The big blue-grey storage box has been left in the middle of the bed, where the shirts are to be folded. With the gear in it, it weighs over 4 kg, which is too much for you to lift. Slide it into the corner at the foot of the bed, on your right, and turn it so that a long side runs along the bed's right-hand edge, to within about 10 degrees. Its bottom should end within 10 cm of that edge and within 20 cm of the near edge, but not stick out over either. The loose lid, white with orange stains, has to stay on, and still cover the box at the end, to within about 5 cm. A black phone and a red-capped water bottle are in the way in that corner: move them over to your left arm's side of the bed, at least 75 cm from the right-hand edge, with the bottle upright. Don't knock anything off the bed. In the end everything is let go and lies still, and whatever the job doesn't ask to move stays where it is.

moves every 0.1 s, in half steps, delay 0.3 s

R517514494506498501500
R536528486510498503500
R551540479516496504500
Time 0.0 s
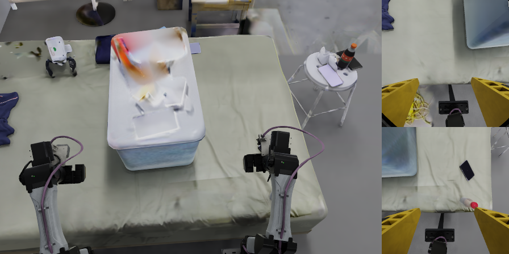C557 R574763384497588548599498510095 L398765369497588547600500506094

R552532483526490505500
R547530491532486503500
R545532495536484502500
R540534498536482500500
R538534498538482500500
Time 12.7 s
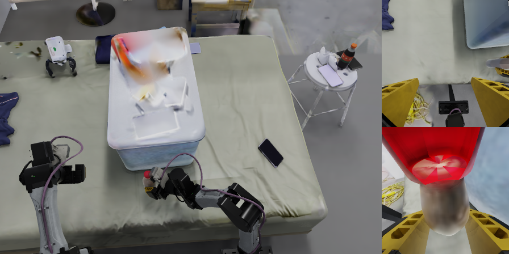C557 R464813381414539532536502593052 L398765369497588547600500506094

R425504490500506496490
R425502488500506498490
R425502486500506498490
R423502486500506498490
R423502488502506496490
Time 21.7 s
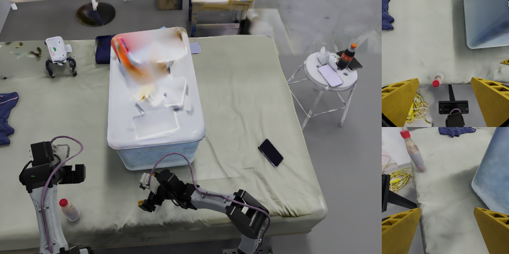C557 R464809371423558525530500595093 L398765369497588547600500506094

R595530512493504487500
R595530512493504487500
R595532510493504487500
R596532508491506489500
R594532506491506489500
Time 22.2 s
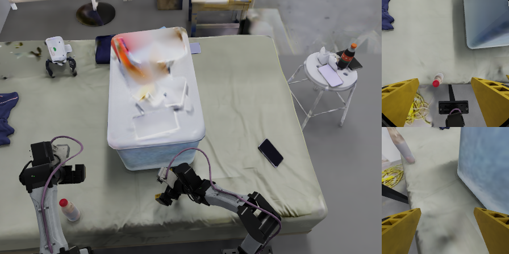C557 R481811379427562529537499593093 L398765369497588547600500506094

R592532506491506489500
R592532506491506489500
R590534506489506489500
R590534504489506491500
R588534501489506491500
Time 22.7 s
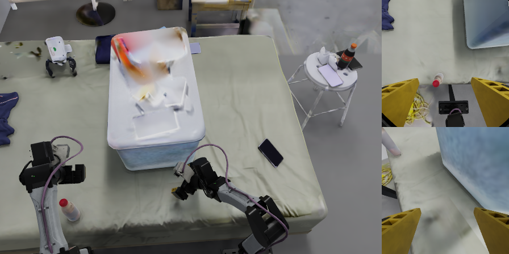C557 R499813386433565535545499589093 L398765369497588547600500506094

R589534499489506491500
R587532499489506493500
R586530501489508493500
R582530501488508495500
R580530501487508495500
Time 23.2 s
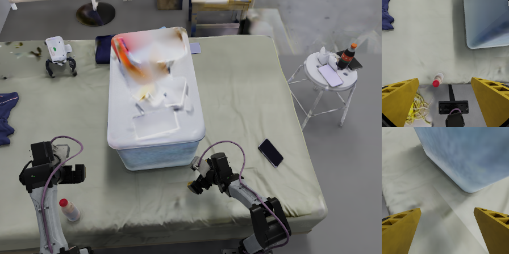C557 R517816394439568540554498584093 L398765369497588547600500506094

R578528502487506495500
R578528504486506497500
R575524510488506497500
R575522512488506499500
R571520512488506499500
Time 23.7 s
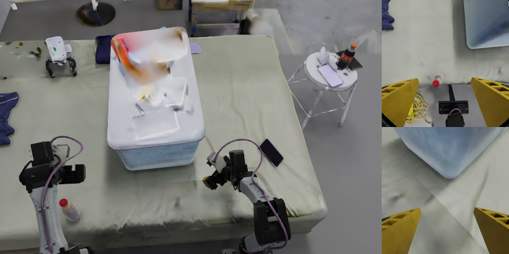C557 R535818400446571545563497578093 L398765369497588547600500506094

R571520512488506501500
R571520510488506501500
R571520510488506503500
R569520509490506503500
R567520509490506503500
